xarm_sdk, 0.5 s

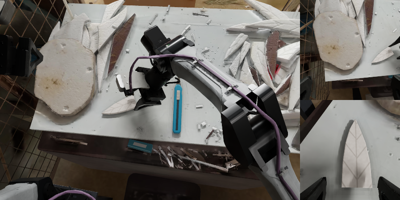R 316 149 39, -37 60 -71, 86 50 -2, 57. L 274 348 311, 48 -2 -87, -3 -100 0, 90. Camera 58 -2 714, 36 14 -92, 17 -98 -9
right.set_servo_cartesian([315.9, 149.5, 38.6, -178.1, -44.8, 119.0])
right.set_gripper_position(541)
left.set_servo_cartesian([274.1, 347.6, 311.3, 179.8, -29.0, -1.5])
left.set_gripper_position(850)

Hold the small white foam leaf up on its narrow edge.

right.set_servo_cartesian([318.6, 155.0, 17.2, -179.8, -45.0, 120.0])
right.set_gripper_position(537)
